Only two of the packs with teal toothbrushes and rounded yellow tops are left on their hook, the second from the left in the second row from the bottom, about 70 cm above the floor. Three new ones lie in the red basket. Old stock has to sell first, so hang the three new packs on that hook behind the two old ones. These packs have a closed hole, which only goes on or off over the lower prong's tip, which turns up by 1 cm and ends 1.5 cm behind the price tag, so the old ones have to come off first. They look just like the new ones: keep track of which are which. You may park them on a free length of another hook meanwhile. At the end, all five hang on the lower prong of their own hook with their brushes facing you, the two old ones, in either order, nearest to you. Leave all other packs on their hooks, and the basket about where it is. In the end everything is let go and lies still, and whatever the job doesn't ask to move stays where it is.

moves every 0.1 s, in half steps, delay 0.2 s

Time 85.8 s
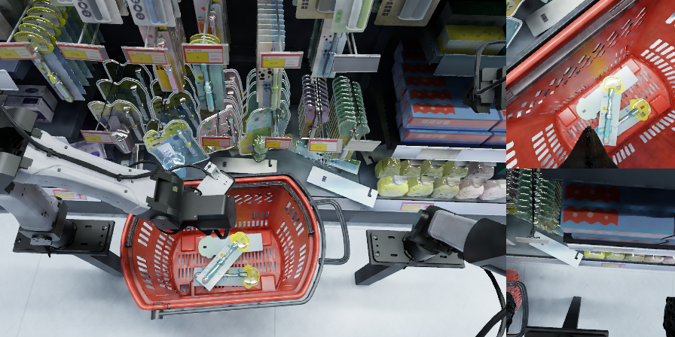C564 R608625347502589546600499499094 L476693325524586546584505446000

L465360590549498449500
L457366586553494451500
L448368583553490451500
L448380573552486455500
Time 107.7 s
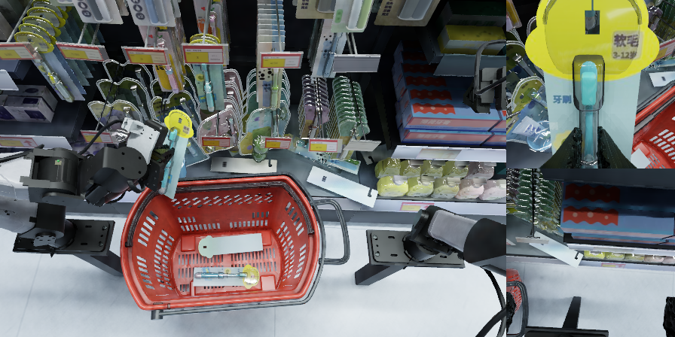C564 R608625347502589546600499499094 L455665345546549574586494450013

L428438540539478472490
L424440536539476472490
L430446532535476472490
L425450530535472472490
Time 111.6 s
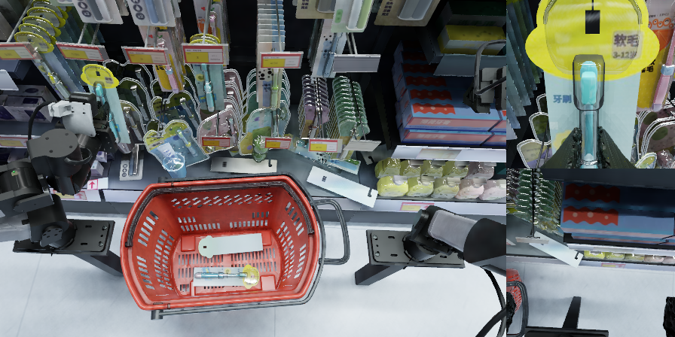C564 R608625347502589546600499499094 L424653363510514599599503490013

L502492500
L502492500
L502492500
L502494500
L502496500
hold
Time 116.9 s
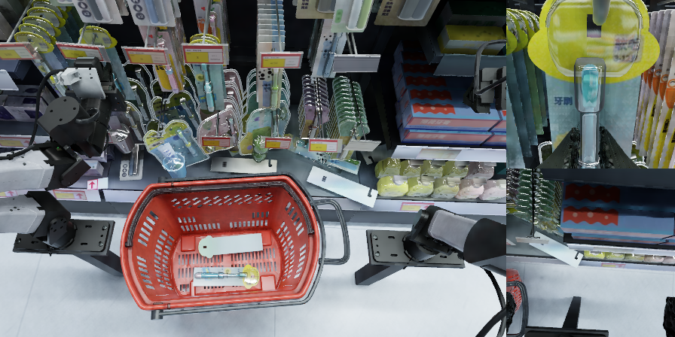C564 R608625347502589546600499499094 L422645384499494600600498501032

L508526492498508506500
L508526492498508506500
L506530462492508506500
L504532434488508507500
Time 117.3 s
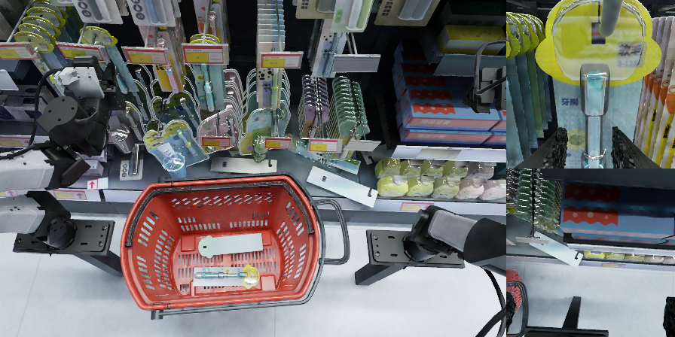C564 R608625347502589546600499499094 L422645384498493600600497501032

L509536413482510507500
L510550415477508511500
L533578446467514524500
L559592471464520532500
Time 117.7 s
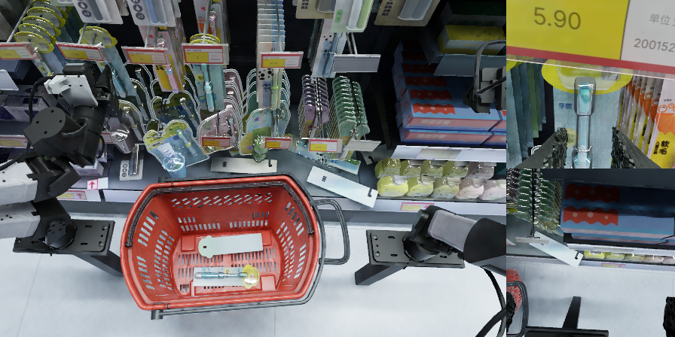C564 R608625347502589546600499499094 L425639373504491599600492495032

L559582489470520530500
L571564488473524525500
L579552482475530519500
L581542480479530515500
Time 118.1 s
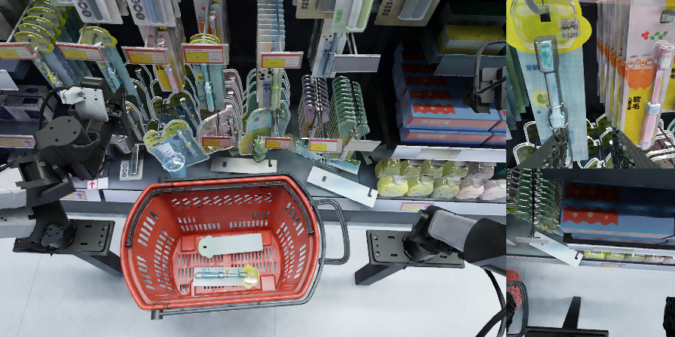C564 R608625347502589546600499499094 L432649370512506599599504488032

L583546474479534515500
L586554469477536515500
L582554468477534515500
L584554461475534515500
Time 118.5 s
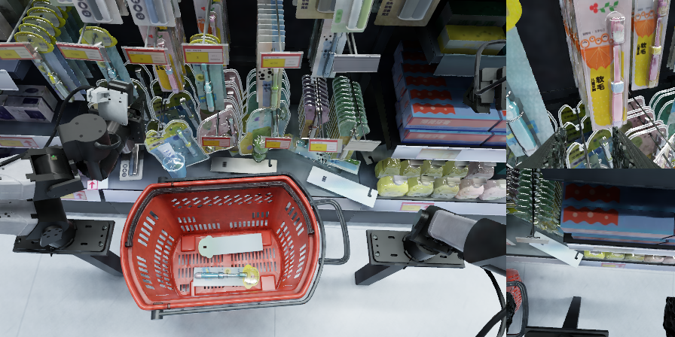C564 R608625347502589546600499499094 L443652368523516596596510475032

L584556455475536517500
L578556454475534515500
L575564448475534517500
L573566444473532519500
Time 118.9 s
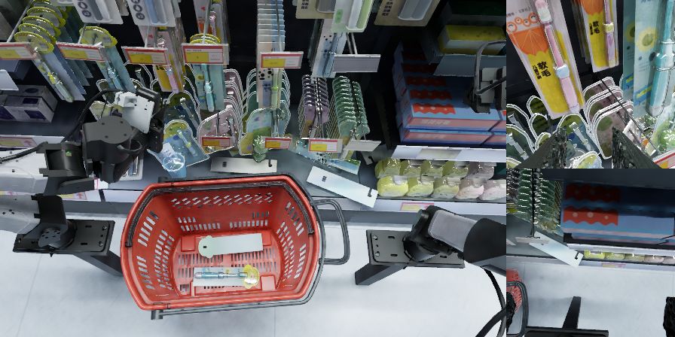C564 R608625347502589546600499499094 L456657364536527590591513460032

L569564442475532519500
L565566438473530519500
L561570435473530519500
L559570433473528521500
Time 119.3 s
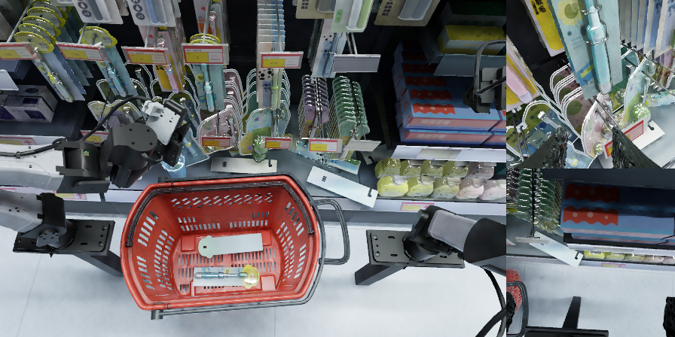C564 R608625347502589546600499499094 L466663357544538581583516447032

L552574427473528521500
L548574423473528523500
L544576424473528523500
L538578420473526525500
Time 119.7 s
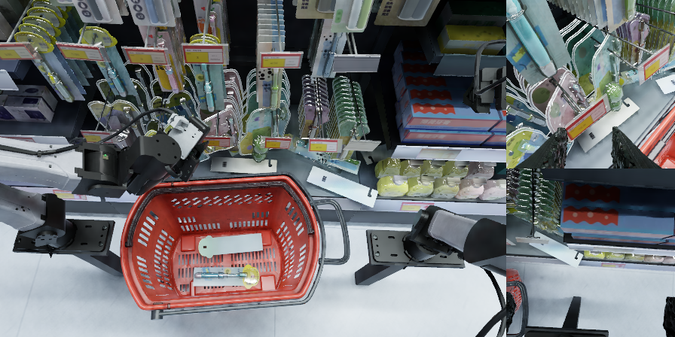C564 R608625347502589546600499499094 L476670349550550571574517435032

L534578418473526527500
L529578414473524527500
L523580413474524529500
L515584411474522531500
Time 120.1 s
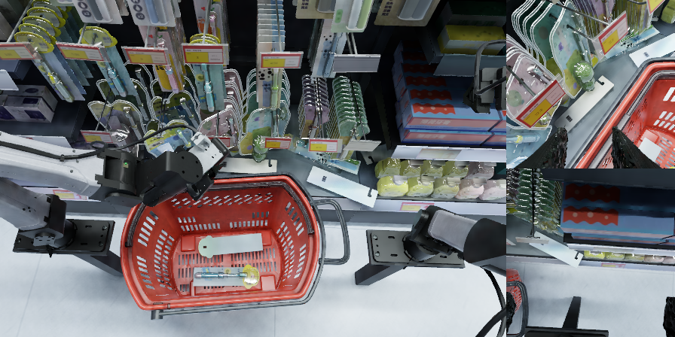C564 R608625347502589546600499499094 L483677339552561559564517425032

L509586409476522531500
L501588410476520533500
L493590410478518535500
L487588413478518535500
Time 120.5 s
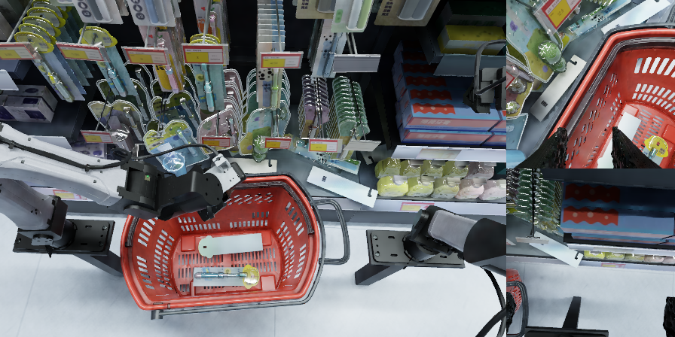C564 R608625347502589546600499499094 L489686327551572548554517418032

L484594417478518535500
L480598421478518537500
L480598427480516535500
L482602433480516535500
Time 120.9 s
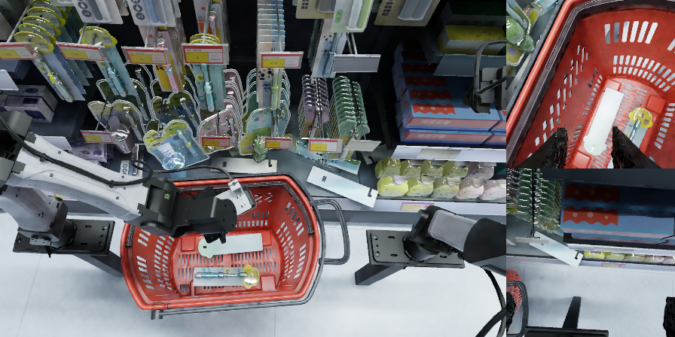C564 R608625347502589546600499499094 L491696316545581538545517412032

L483604437480518533500
L483602443482518531500
L483604449482518529500
L489604450481520527500
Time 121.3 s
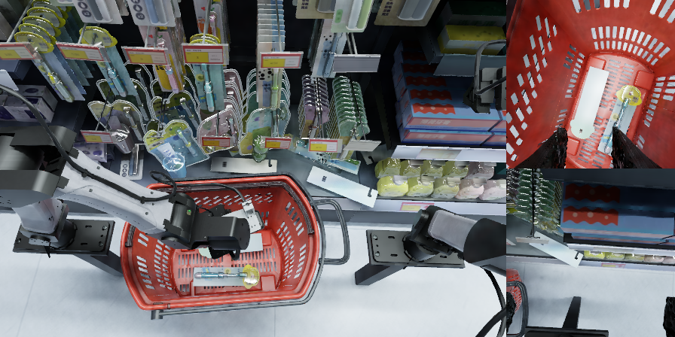C564 R608625347502589546600499499094 L492708309536589529537515408032

L496604454483522525500
L496606460483522523500
L492608466483522521500
L489610473481522519500
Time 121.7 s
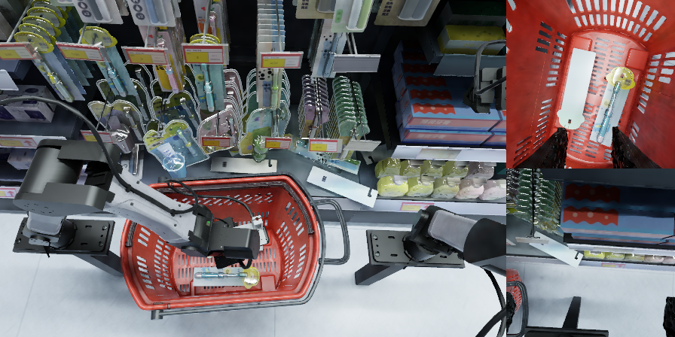C564 R608625347502589546600499499094 L494722305529593521530513405032

L483584477485520515500
L479584481485518515500
L477588483483518513500
L475606481481518515500
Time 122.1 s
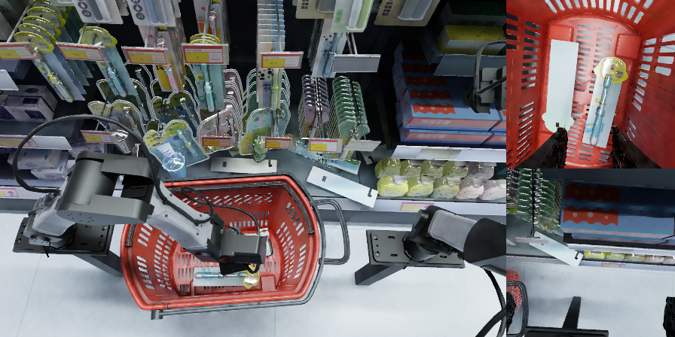C564 R608625347502589546600499499094 L494734303525596514522509403032

L467590484485516517500
L463588484485516515500
L465588480483518513500
L461598482481518513500
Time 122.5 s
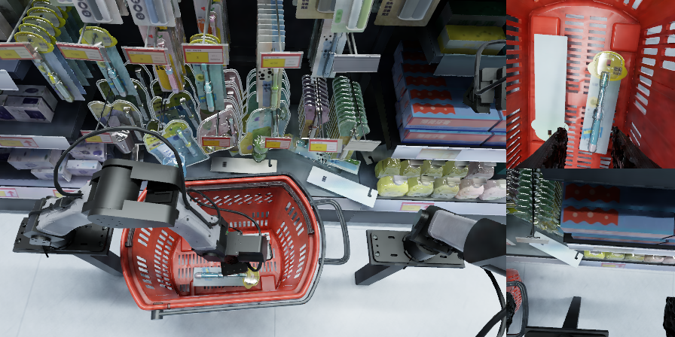C564 R608625347502589546600499499094 L494746302522597509517505402032

L455588484483516515500
L451576483485514515505
L457562480485514511505
L459560480484514509500
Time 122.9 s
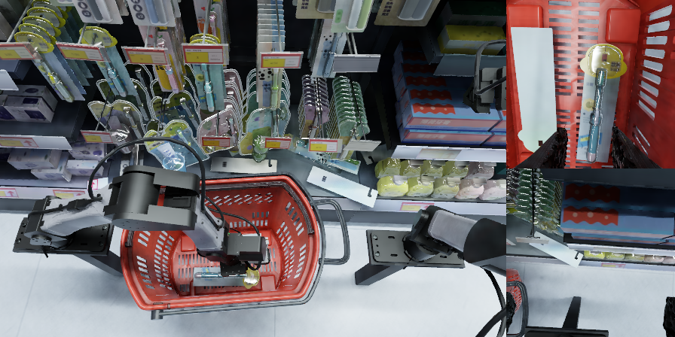C564 R608625347502589546600499499094 L492757302519598503512501401034

L453558482485512511500
L451554483487510513500
L453546482489510513500
L455542482489510513500
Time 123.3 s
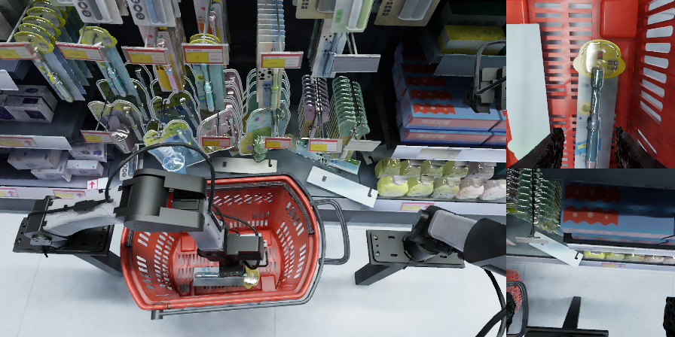C564 R608625347502589546600499499094 L491762302519598499508497400036

L453542484489508513500
L449542485489508513500
L447544485489508515500
L449538485489508515500
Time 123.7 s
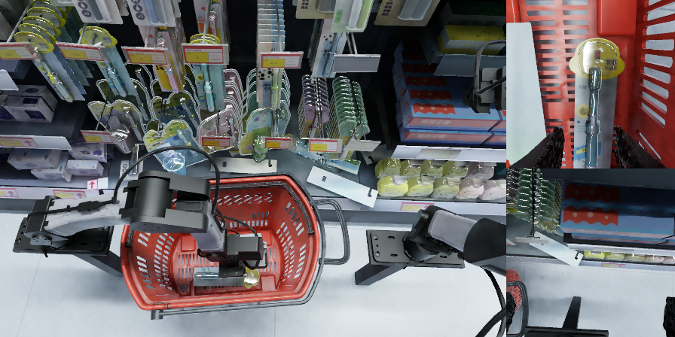C564 R608625347502589546600499499094 L491765302520598497507496400036

L451532485491506513500
L453526484491506513500
L453526484491506513500
L449526485491506515500
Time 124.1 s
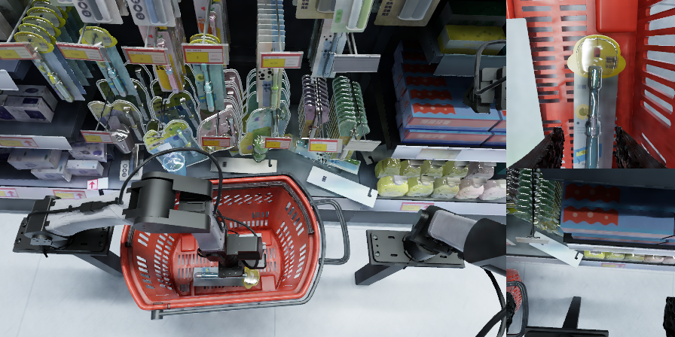C564 R608625347502589546600499499094 L491767302520598496506495400036

L449526485491504515500
L449526485491504515500
L449526485491504515500
L449526487491504515500
L449526487491504515500
L449526487493504514500
L449526485493504514500
L449526485493504514500
L449526485493504514500
L449526485493504514500
L449526485493504514500
L453524486493504512500
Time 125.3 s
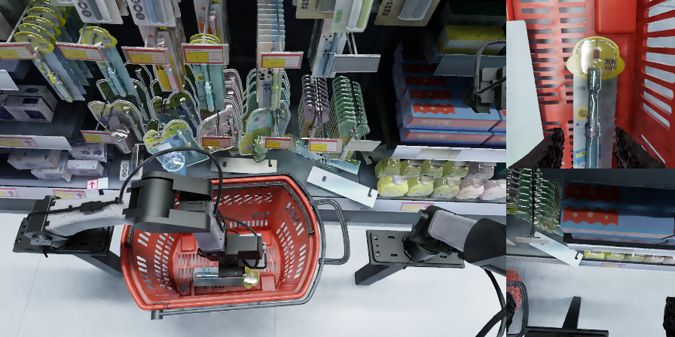C564 R608625347502589546600499499094 L491767301519598495505494400036

L459516488495504510500
L470510492496504508500
L476506493496504506500
L478504495498502506500
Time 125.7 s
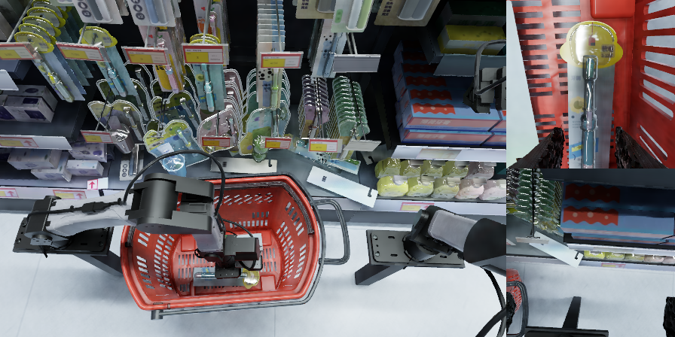C564 R608625347502589546600499499094 L488769300516598493505492400036

L478504495498502506500
L478504497498502506500
L478506497498502506500
L478504497498502506500
L478504497498502506500
L478506497498502506500
L478506497498502506500
L478506497498502506500
L478504497500502506500
L486530497500502506500
L496556496
L498576494500502506500
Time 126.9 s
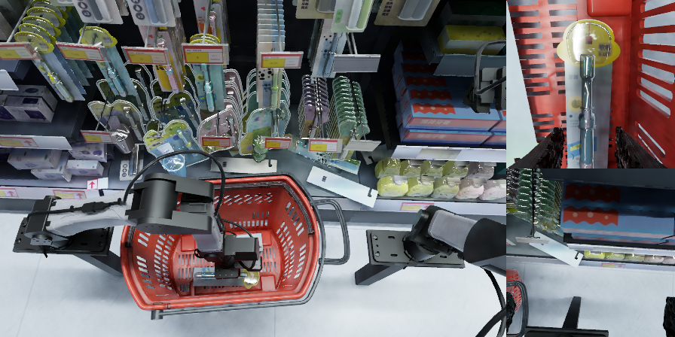C564 R608625347502589546600499499094 L487770300516598492504492400036

L502570494
L506550494500502502500
L510536495
L514530495
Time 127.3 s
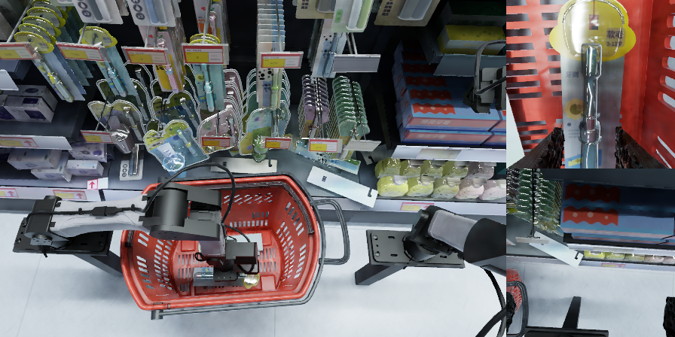C564 R608625347502589546600499499094 L484782300511599492505492400036

L510520495
L508520496
L508518496
L512518495
